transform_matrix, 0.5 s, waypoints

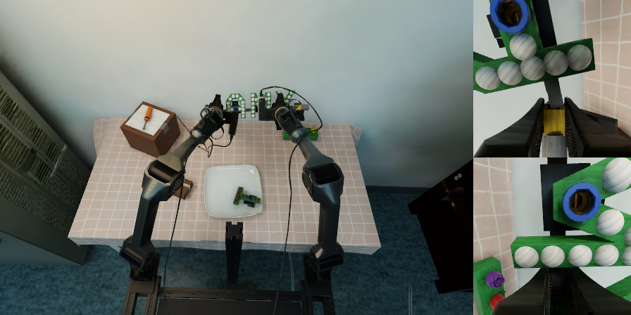R 587 -169 200, 81 5 -59, 58 6 81, 12. L 567 78 202, 80 2 -60, -60 17 -78, 19. Camera -190 -1 1019, 54 -1 -84, 1 -100 2
right matrix: -0.077 0.583 0.809 0.587 0.997 0.059 0.053 -0.169 -0.017 0.810 -0.586 0.200; gripper: 0.012
left matrix: -0.087 -0.596 0.798 0.567 -0.985 0.171 0.020 0.078 -0.149 -0.784 -0.602 0.202; gripper: 0.019

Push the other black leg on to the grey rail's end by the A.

right matrix: -0.077 0.581 0.810 0.587 0.997 0.056 0.055 -0.170 -0.014 0.812 -0.584 0.200; gripper: 0.000
left matrix: -0.144 -0.564 0.813 0.567 -0.986 0.014 -0.165 0.064 0.082 -0.826 -0.558 0.200; gripper: 0.000
